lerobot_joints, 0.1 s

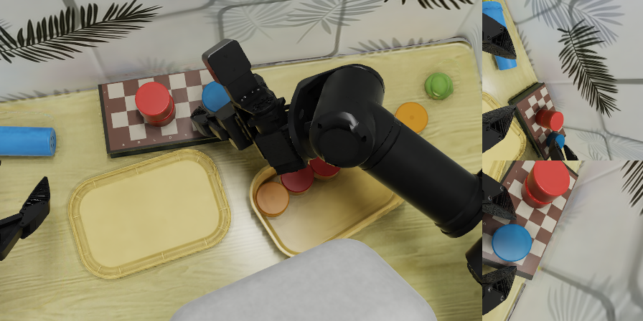R joints -30 -20 45 -103 -74 62 -49, 465 9 77, 51 25 -82, 44 -90 0, 65. L joints 35 26 32 -147 21 55 -35, 364 297 197, 71 -39 -58, -48 -88 0, 65. Camera 147 24 1119, 20 -3 -98, -16 -99 0
{"right_j1.pos": -30.4, "right_j2.pos": -20.1, "right_j3.pos": 44.5, "right_j4.pos": -102.8, "right_j5.pos": -73.6, "right_j6.pos": 62.2, "right_j7.pos": -49.1, "right_grip.pos": 71, "left_j1.pos": 34.8, "left_j2.pos": 25.8, "left_j3.pos": 31.8, "left_j4.pos": -146.6, "left_j5.pos": 20.8, "left_j6.pos": 55.0, "left_j7.pos": -35.0, "left_grip.pos": 71}

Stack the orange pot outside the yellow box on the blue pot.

{"right_j1.pos": -30.6, "right_j2.pos": -20.1, "right_j3.pos": 43.7, "right_j4.pos": -103.6, "right_j5.pos": -75.4, "right_j6.pos": 63.5, "right_j7.pos": -50.8, "right_grip.pos": 72, "left_j1.pos": 34.8, "left_j2.pos": 25.8, "left_j3.pos": 31.8, "left_j4.pos": -146.6, "left_j5.pos": 20.8, "left_j6.pos": 55.0, "left_j7.pos": -35.0, "left_grip.pos": 72}
